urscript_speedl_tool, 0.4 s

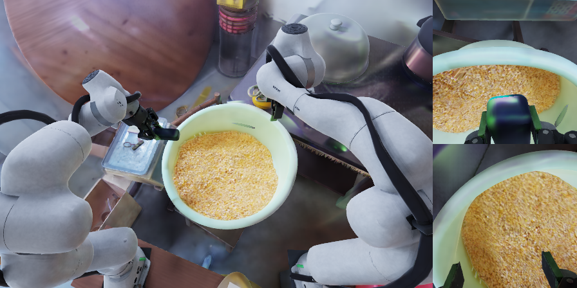R 199 735 597, -1 100 0, 7 0 -100, 88. L -252 842 570, 43 90 -2, 11 -3 99, 45. Camera 1528, -1 85 52, 100 1 0

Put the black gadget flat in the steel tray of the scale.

speedl(in_tool([0.000, 0.000, 0.000, 0.00, 0.00, 0.00]), a=5) # right
rq_move(1) # right
speedl(in_tool([0.142, -0.025, -0.010, 0.02, -0.01, 0.10]), a=5) # left
rq_move(238) # left
